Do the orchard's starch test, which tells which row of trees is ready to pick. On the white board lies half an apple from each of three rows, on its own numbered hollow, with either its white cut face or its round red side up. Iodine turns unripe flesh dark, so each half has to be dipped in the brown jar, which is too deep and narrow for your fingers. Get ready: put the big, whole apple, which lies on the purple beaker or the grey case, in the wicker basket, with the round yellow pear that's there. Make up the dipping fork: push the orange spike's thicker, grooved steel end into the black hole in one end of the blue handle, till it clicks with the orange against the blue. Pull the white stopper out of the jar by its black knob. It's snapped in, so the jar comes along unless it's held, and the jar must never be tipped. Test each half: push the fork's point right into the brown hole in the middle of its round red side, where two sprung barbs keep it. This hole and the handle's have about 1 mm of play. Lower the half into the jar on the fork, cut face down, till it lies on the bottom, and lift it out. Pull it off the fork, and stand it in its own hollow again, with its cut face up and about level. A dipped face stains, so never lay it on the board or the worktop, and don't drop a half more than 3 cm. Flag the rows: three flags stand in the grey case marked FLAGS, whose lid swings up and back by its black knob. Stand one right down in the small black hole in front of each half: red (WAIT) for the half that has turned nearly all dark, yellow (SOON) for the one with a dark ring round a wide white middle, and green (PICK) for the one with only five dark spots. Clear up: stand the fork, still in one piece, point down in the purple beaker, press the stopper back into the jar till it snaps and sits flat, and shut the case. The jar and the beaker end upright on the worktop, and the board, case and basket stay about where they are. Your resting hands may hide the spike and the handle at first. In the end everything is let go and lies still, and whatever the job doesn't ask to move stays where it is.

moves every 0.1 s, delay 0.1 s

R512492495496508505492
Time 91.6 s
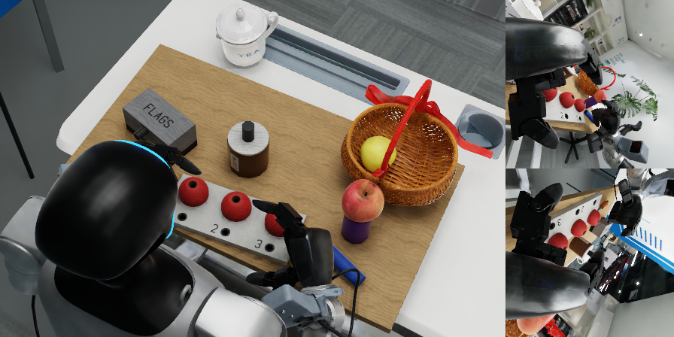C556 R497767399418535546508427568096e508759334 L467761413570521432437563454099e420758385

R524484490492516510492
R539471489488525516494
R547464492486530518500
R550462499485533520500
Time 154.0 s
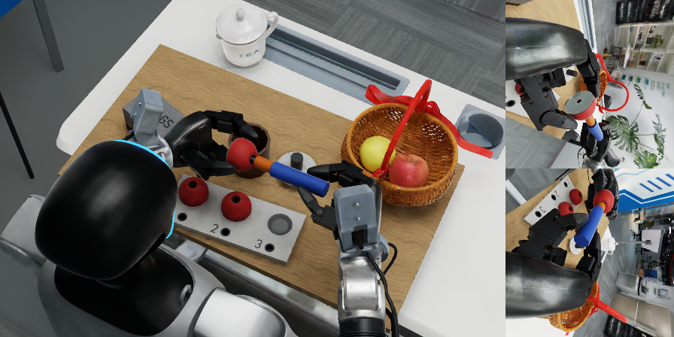C556 R517744410418523552550485585021e530743331 L493746425583483446446502416048e429758389

R518495491499495488490 L494505504506503503490
R514496494498489477490 L499508501513505507490
R512498496497485467490 L506514496525510513490
R511499496496483463490 L512518492533514517490
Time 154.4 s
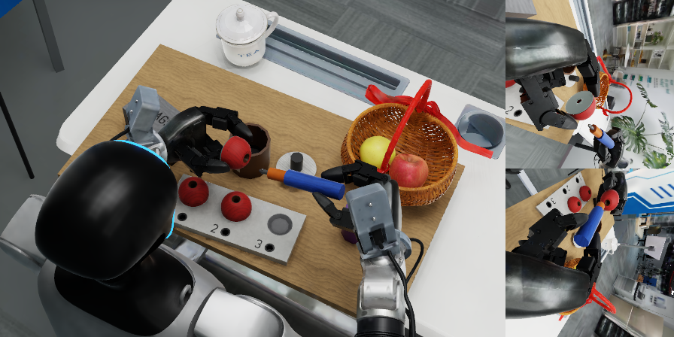C556 R522742407418537544538478590021e534738330 L492749426581493442442507419048e427757391

R511499497495482461490 L514521491539515520490
R512497498495482461490 L514523490540516521490
R513496499495482461490 L513524490540516521490
R513495500495482461490 L513525491540516521490
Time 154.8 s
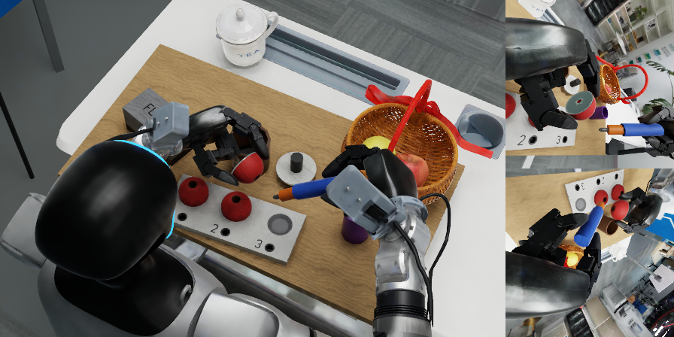C556 R525740406441578521497472596021e539728335 L497757422562546436422526443048e428752399

R514498500495483460490 L513525491540516521490
R514502500494483460490 L512525492540515521490
R515506500495484461490 L512525493540515521490
R515507500495485463490 L513524494540515520490
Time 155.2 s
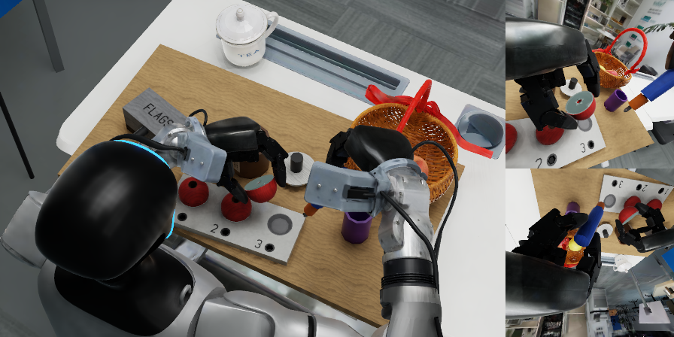C556 R528739406482598507462487592021e541722341 L502766418532585458406523474048e431748405

R512508500496488470490 L514522494540514519490
R510506501497490476490 L514522493538514519490
R508502501499496487490 L511518496532510515490
R506499501500500495490 L509514499526508512490
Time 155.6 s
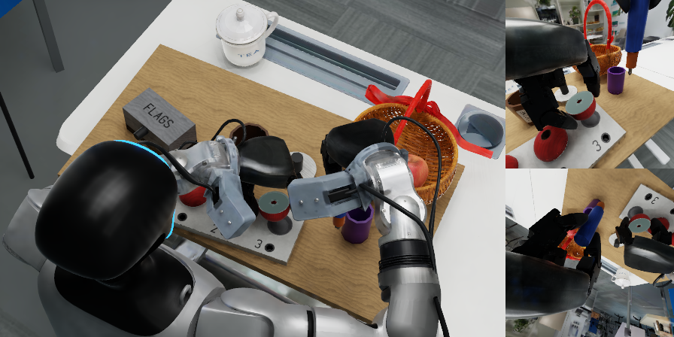C556 R530742406513599502446505584021e541720344 L507773414507600497400507502048e437746408

R505497501 L504507503515503507490
R505497502 L502501505507500503490
R505496502 L500498506
R505496502 L501497506
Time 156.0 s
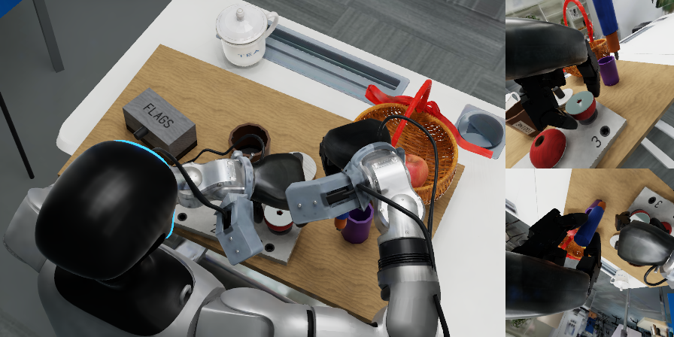C556 R530742406513599502446506584021e541720345 L508776414500600509400499507048e441745408

R504496501 L501496506
R502497501 L501496506
R501497501 L502496505
R500498501 L501497504
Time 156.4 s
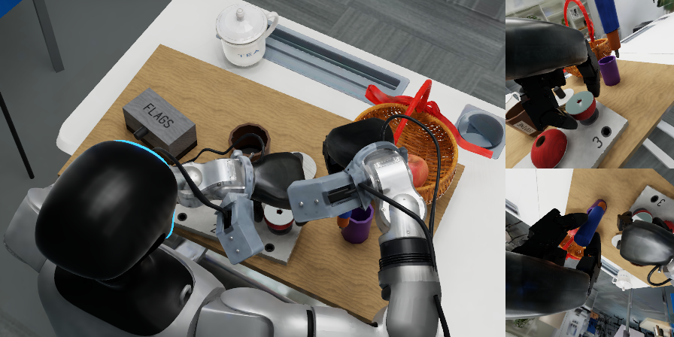C556 R531741406513599502448505585021e541719345 L508776414500600510400500506048e441745408

L501498502
hold
hold
hold
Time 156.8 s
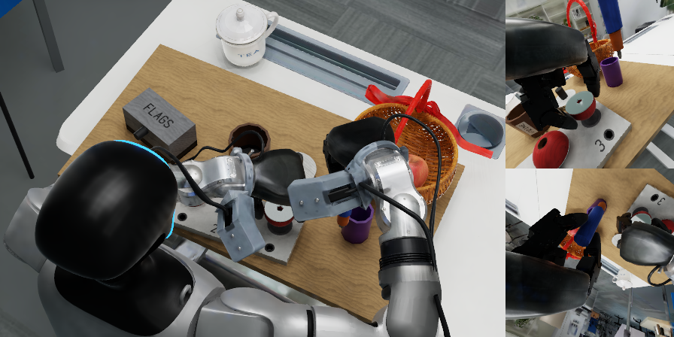C556 R531741406513599502448505585021e541719345 L508775415501599510400500505048e441745408

hold
L500503499
L500505498501501499490
L500507498
L499509497501501499490
L499511497
L499510497
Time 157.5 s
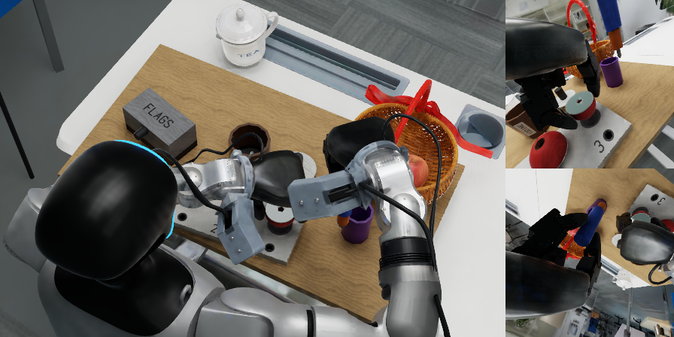C556 R531741406513599502448505585021e541719345 L508776415503599512400502505048e441746407

L498510497
L497510497
L497510497
L497510497
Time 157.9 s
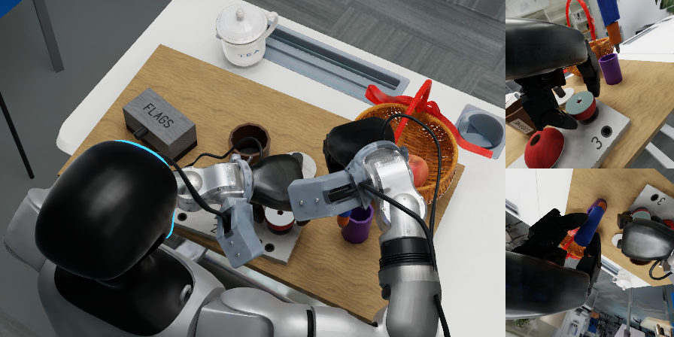C556 R531741406513599502448505585021e541719345 L508778415503599512400502505048e440746407

L496510496499500502490
L496509496
L496507497
L496506497
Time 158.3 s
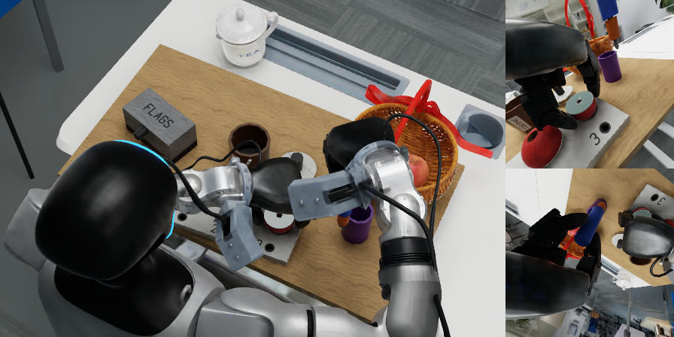C556 R531741406513599502448505585021e541719345 L508780415503599512400502505048e440747406

L496506497
L496506497
L496506498
L500500500500500500490
L500500500
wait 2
L499500500500500500525
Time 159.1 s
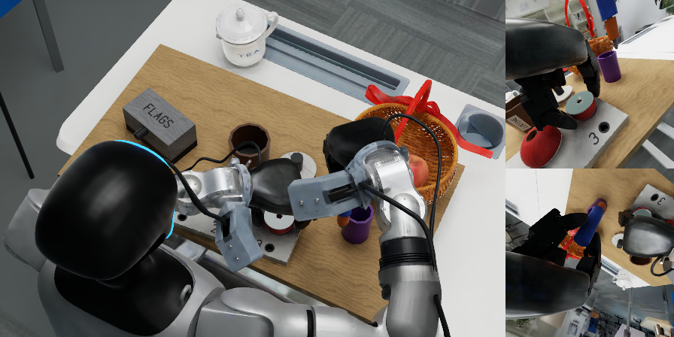C556 R531741406513599502448505585021e541719345 L508780415503599512400503505048e440747406

L499500501500500500525
L500500500500500500519
L501499500500500499513
L501489500500500499509
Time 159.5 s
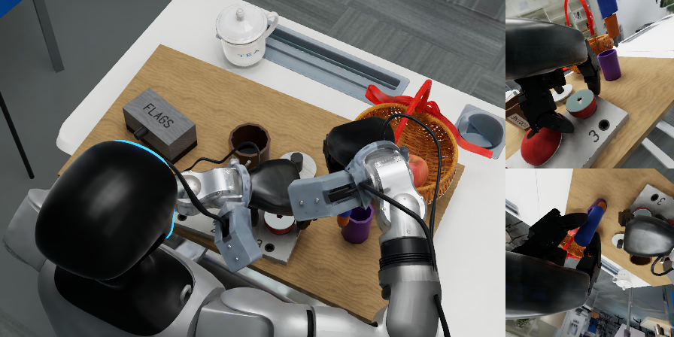C556 R531741406513599502448505585021e541719345 L507780415502599512400502505060e440747406

L501479500500500499507
L493469495493494493506
L486463491485489488506
R490504510500499501490 L474463490476482480505
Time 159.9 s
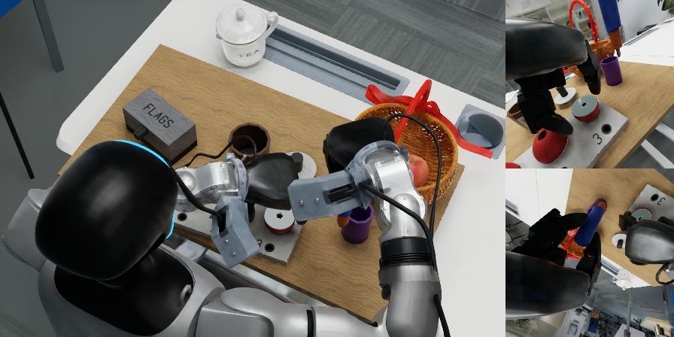C556 R531741406513599502448505585021e541720346 L505775413505600508400505501063e436747406

R480508520 L468463492472478476505
R465511526499499501490 L459468509471477475505
R456512525499500501490 L455469525472478474505
R447510521 L452475539473478474505
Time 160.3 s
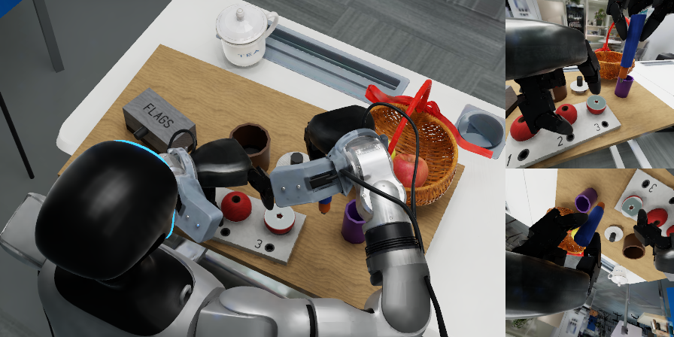C556 R522743414510599504447502585021e540722353 L492766413531593478408523469064e422752398

R445508518499500500490 L453477542473479474505
R447508515 L454480545473478474505
R451509514499500500490 L454484545472477474505
R461509512 L462487537476481478505
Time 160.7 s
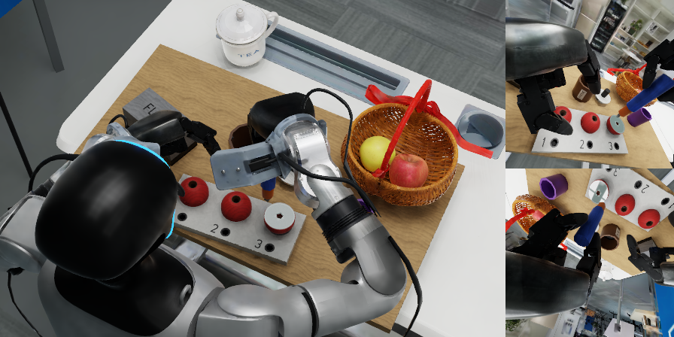C556 R499745421506600503445501584021e533726366 L473760429566565463433530432064e411752391

R469508510500500500490 L469491529480485482505
R485506506 L483494515489491489500
R495504503 L492497506495496495500
L497499501
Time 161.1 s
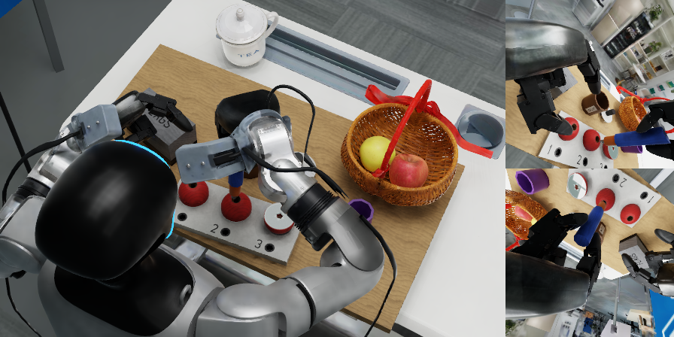C556 R492747424505600502445502584021e529728372 L466758436579549463447527420065e410752389

hold
hold
hold
hold
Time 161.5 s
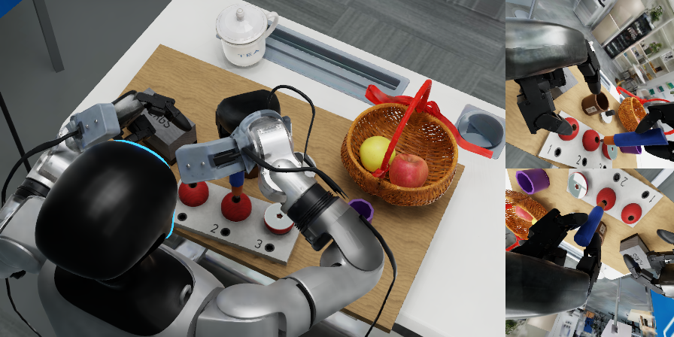C556 R492748424506600502446502584021e529728372 L466757436580547463447527419065e410752389

hold
hold
hold
hold
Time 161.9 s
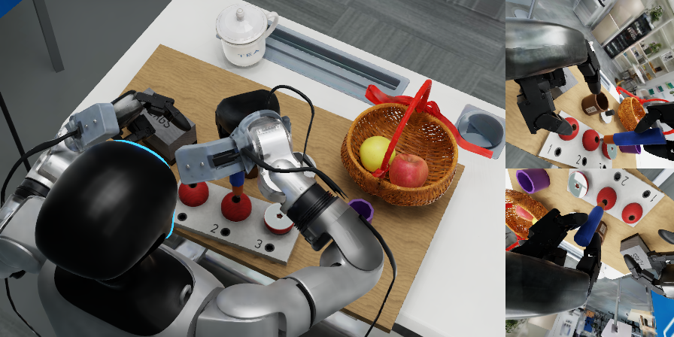C556 R492748424506600502445501584021e529728372 L466757436580547463447527419065e409752389

hold
R498502499
R498505499
R498506500501501499490
R500508500
R500509499
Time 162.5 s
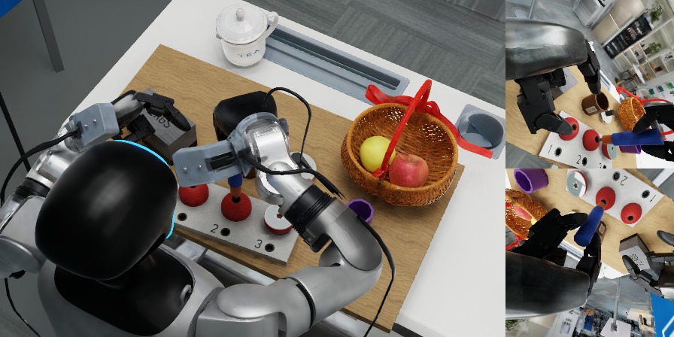C556 R491749424507600504445501584021e528728372 L466757436580547463447526419065e409752389

R500509499
R500509499
R500509499
R501509499
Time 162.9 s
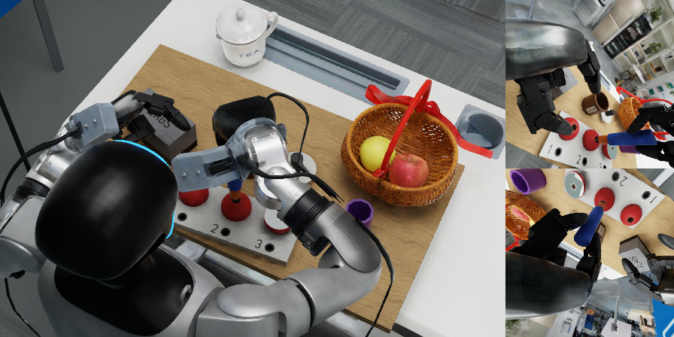C556 R491751424508600504446501584021e528730371 L466757436580547463447526419065e409752389

R501509499
R501510498497500500490
R501510497497500500490
R502510497496501500490
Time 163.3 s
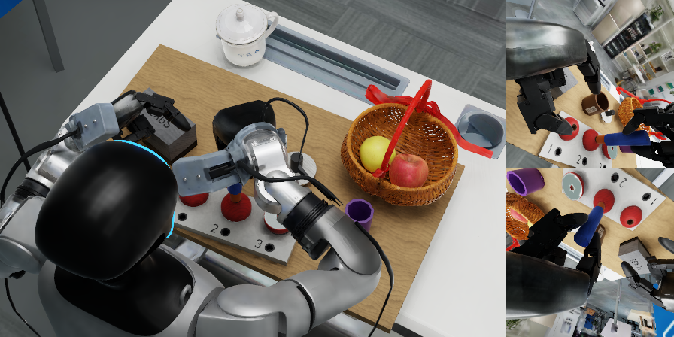C556 R491754424508600504446501584021e528731371 L466757436580547463447526419065e409752389

R501510496496501501490
R502509496496501500490
R501511495495501500490
R500500500500500500490
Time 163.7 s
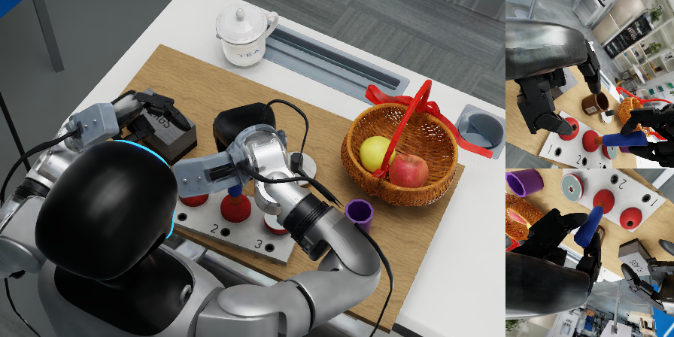C556 R491755423508600503446501584021e528731371 L466757436580547463447526419065e409752389

hold
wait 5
R500494499
R500487499
R501477501
